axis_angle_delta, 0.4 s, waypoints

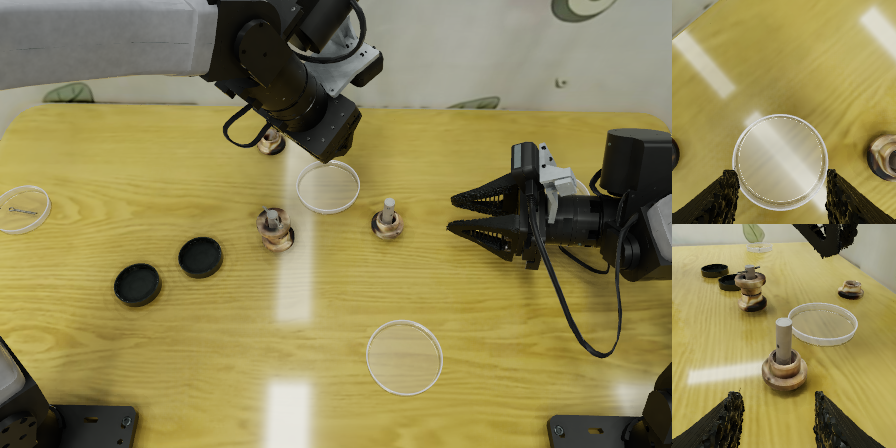R 248 -135 64, 18 97 -19, 98 -18 -1, 36. L 330 20 105, 35 -30 -89, -66 -75 0, 46. Camera -86 1 564, 54 2 -84, 2 -100 0

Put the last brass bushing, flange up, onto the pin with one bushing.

right position: 0.0 0.0 0.0; rotation: 0.10 0.52 0.85 0.1; gripper: 3.7
left position: 8.1 9.3 -3.3; rotation: -0.07 -0.11 0.99 16.0; gripper: 4.6
